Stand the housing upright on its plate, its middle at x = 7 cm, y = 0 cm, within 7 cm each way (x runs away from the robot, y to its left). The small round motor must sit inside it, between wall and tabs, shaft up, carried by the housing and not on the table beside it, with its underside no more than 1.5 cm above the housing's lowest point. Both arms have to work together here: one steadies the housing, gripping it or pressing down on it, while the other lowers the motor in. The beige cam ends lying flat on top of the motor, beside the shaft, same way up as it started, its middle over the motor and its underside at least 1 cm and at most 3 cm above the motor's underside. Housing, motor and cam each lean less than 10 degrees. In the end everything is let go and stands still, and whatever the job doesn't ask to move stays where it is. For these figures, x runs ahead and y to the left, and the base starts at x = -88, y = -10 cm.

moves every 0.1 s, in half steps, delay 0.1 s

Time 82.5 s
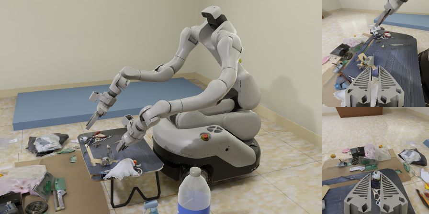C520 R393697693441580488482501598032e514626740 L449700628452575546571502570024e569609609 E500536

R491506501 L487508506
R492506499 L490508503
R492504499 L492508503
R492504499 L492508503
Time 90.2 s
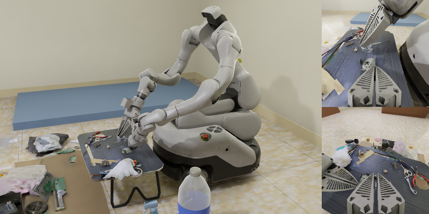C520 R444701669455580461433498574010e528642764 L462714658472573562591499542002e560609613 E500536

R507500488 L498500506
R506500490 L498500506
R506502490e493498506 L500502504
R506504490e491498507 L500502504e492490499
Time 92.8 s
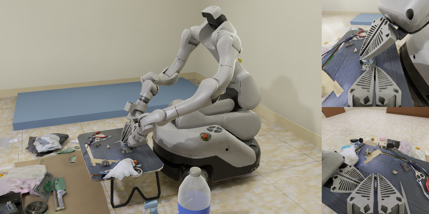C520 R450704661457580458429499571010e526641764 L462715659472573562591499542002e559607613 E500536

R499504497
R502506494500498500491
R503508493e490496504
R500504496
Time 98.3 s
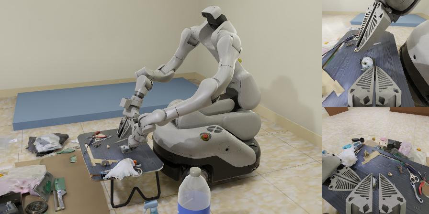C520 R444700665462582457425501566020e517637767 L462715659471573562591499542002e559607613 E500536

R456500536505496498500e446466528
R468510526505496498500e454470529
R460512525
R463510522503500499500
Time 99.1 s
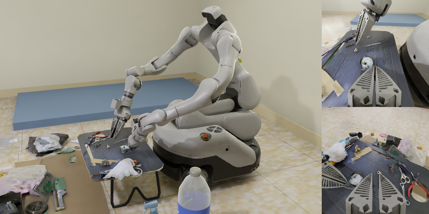C520 R433705675468585459422500562020e504628774 L462715659471573562591499542002e559607613 E500536

R486502507500500500500
R491506505
R489504506501500498500
R489504506
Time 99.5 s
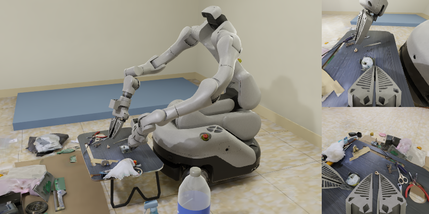C520 R431705676468586459422500562020e502627775 L462715659471573562591499542002e559607613 E500536

R491504505
R494502504e491492507
R496500500e491492507
R491496501
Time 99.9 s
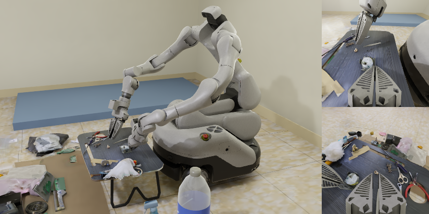C520 R430707676469586459421501562020e501626776 L462715659471573562591499542002e559607613 E500536

R496498500
hold
hold
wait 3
R496516494500498500514 L502502501500502500514
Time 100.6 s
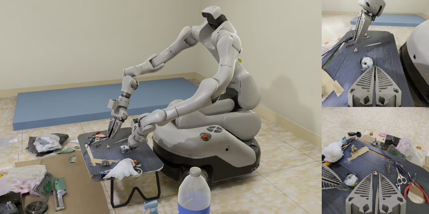C520 R429706677468586459422500562020e501625776 L462715659471573562591499542002e559607613 E500536

R492530488502498501514 L502502501500502500508
R484534485502500501508 L508480486500500500506
R485532479 L511456472
R487528484 L515452463
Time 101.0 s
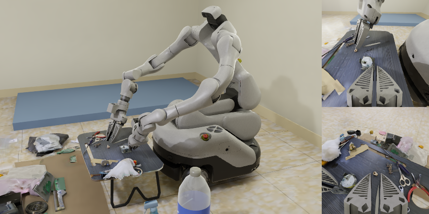C520 R428712675469586460421500562032e501625773 L463713657472573562591500542010e560606611 E500536

R490520487 L514460469
R491516490 L511466477
R494508493 L507480488
R496504494 L504482491e502480490
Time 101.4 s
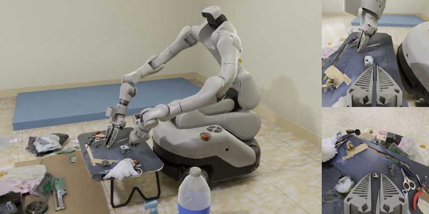C520 R426717673469586460421500562032e501625770 L465706652471573562591500542010e565602607 E500536

R495504496 L504480491e501478487
R495504496 L496474483
R495502496 L497478490
R495502496 L500486494
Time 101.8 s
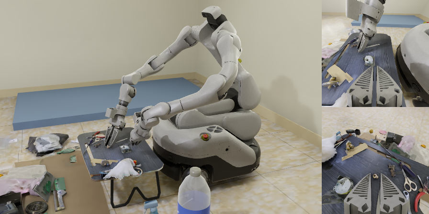C520 R426717672469586460422500562032e501625769 L466703650472573562591499542010e566600605 E500536

R496502499 L500486494
R496502499 L500486496
R496502499 L500486496
R496502499 L500486496e496484494
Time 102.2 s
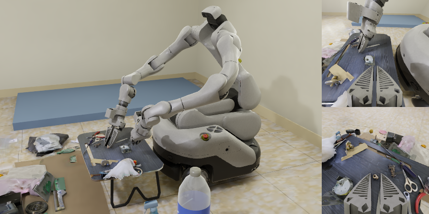C520 R426718672469586460422501562032e501625768 L467701649472573562591500542010e567598604 E500536

R496502499 L497488497e493486495
L491488494
L492490499
L493494502
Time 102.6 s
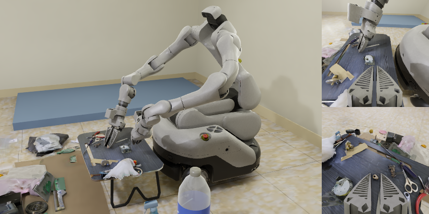C520 R425718672469586460422501562032e501625768 L468700648472574562591499542010e567597603 E500536

L495494502
L495494502
L495494502
L496496500
hold
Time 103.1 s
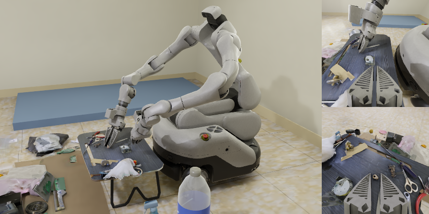C520 R425718672469586460422501562032e501625768 L467699648472573562591499542010e567596603 E500536

hold
hold
hold
R498500499499498502481
R498500499499498502481
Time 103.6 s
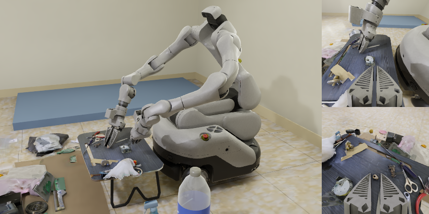C520 R425718672469586460421501562028e501625768 L467699648472573562591499542010e567596603 E500536

R497500501502500501491
hold
hold
hold
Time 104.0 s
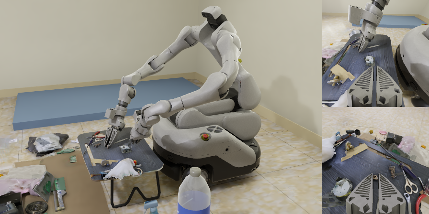C520 R425718671468586460421500562018e501625768 L467699648472573562591499542010e567596603 E500536

R501502503500500500506
hold
hold
hold
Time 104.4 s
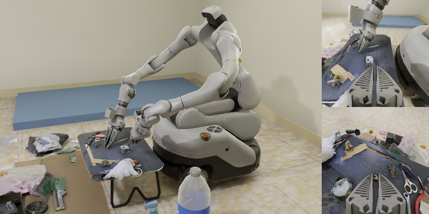C520 R425718672468586460421500562018e500625768 L467699648472573562591499542010e567596603 E500536

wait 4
R503466499500498500500
R503434499500496500500
R514430497500482500500
R525442497500468500500
R528462500502464501500
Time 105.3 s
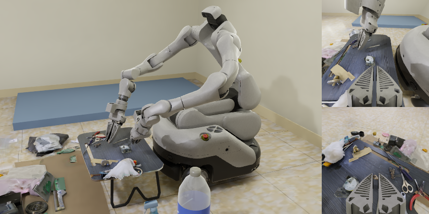C520 R429708670473586457416501554018e498622772 L467699648472573562591499542010e567596603 E500536

R521470502501466503500
R524474499499464502500
R521470495499464504500
R520468493499464504500
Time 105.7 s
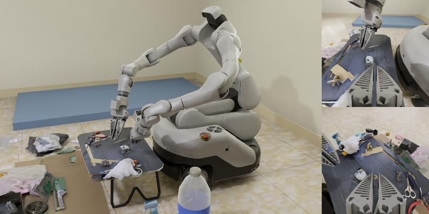C520 R437704671485587452405501530018e492616778 L467699648472573562591499542010e567596603 E500536

R521470491497464501500
R521470491497464501500
R520472493499466504500
R523476490499464504500
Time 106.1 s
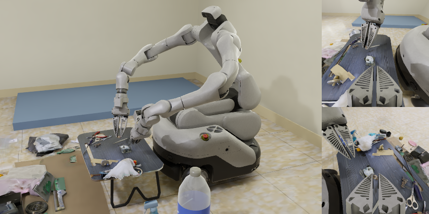C520 R443701670498586450400501505018e489610781 L467699648472573562591499542010e567596603 E500536

R527480487499464502500
R512494485497476501500
R505506483497488501500
R505516487500494500500
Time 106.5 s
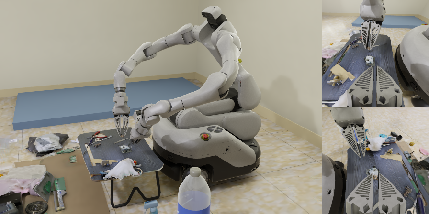C520 R448699668508586450401500485018e486607780 L467699648472573562591499542010e567596603 E500536

R507516488500494500500
R504512491
R505510493
R507510494500496500500
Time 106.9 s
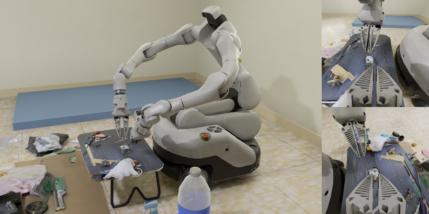C520 R448702667509586450402500482018e487608777 L467699648472573562591499542010e567596603 E500536

R505512493
R505510493e506512490
R504510495500496500500
R505506498
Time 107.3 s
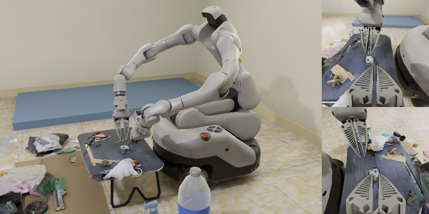C520 R449704666510586450402500480018e487609776 L467699648472573562591499542010e567596603 E500536

hold
hold
hold
R501504496
R502508494
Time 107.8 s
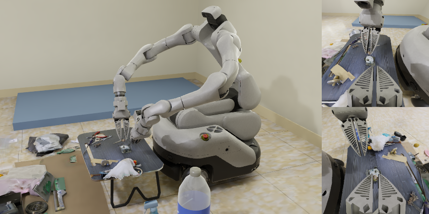C520 R449704665510586450402500479018e488610775 L467699648472573562591499542010e567596603 E500536

R502510494
R502510494
R502512494
R500512494
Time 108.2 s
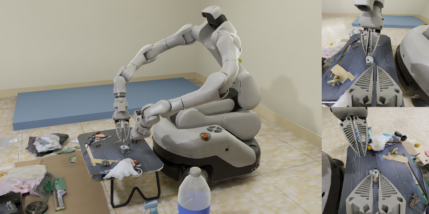C520 R450706664511586450402500479018e488610774 L467699648472573562591499542010e567596603 E500536

R500510494
R500510494
R501510496
R501512496
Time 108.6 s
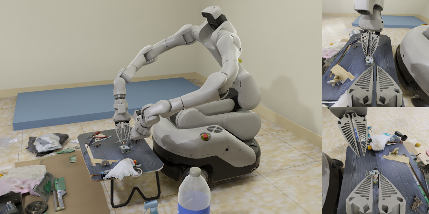C520 R450708663511586450402500479018e489611772 L467699648472573562591499542010e567596603 E500536

R500512496
R500510496
R500508496
R499510497
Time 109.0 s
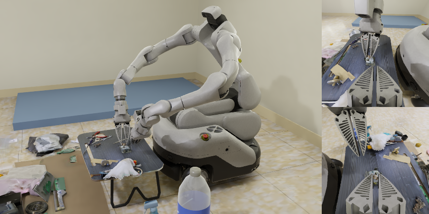C520 R450710662511586450402500479018e489612771 L467699648472573562591499542010e567596603 E500536

R501510498
R500510500
R500508500
R500506500
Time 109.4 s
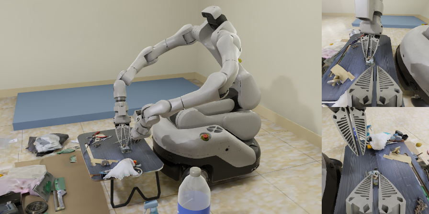C520 R450711662511586450402500479018e490613770 L467699648472573562591499542010e567596603 E500536

R498506499
R498508499
R500508500
R500500500
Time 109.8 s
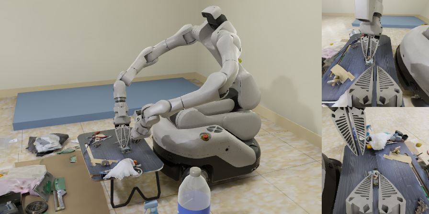C520 R450712661511586450402500479018e490613770 L467699648472573562591499542010e567596603 E500536

R500500500
hold
hold
hold
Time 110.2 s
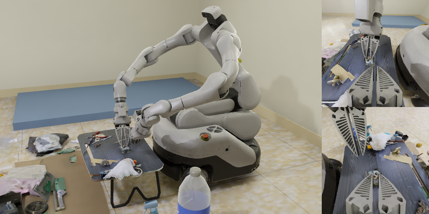C520 R451712661511586450402500479018e490613769 L467699648472573562591499542010e567596603 E500536

R499502504500500500514
R499502504500500500506
R497500501
hold
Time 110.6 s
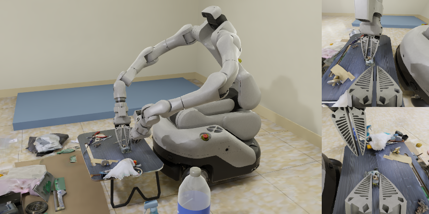C520 R450712661511586450402500479024e490613770 L467699648472573562591499542010e567596603 E500536

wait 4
R499482508
R497462518
R493432529
R488412536
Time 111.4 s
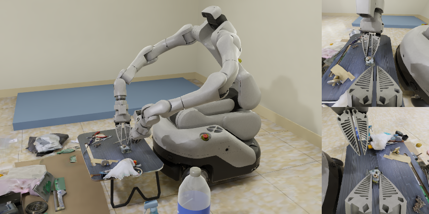C520 R451708664511586451402500478024e489611773 L467699648472573562591499542010e567596603 E500536

R482402540
R482400545
R487434527
R491472507
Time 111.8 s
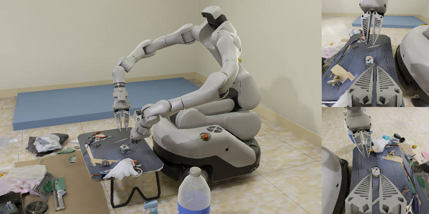C520 R449692671511586450402500478024e485604783 L467699648472573562591499542010e567596603 E500536

R499492497
R500494496
R500494496
R500494496
R500494496
R501496498
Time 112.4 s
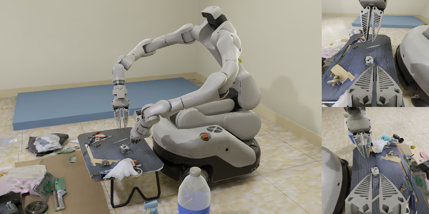C520 R448689673511586450402500479024e485602784 L467699648472573562591499542010e567596603 E500536

hold
hold
hold
hold
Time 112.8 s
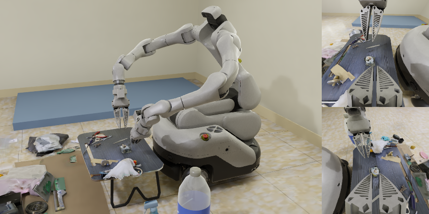C520 R448689672511586450402500479024e485602784 L467699648472573562591499542010e567596603 E500536

hold
hold
hold
hold
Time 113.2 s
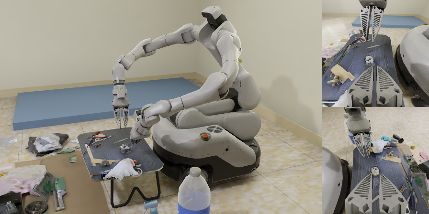C520 R448689672511586450402500479024e485602785 L467699648472573562591499542010e567596603 E500536

hold
hold
hold
hold
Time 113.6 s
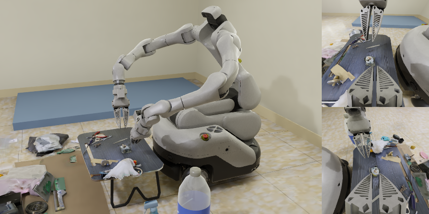C520 R448689672511586450402500479024e485602785 L467699648472573562591499542010e567596603 E500536

done
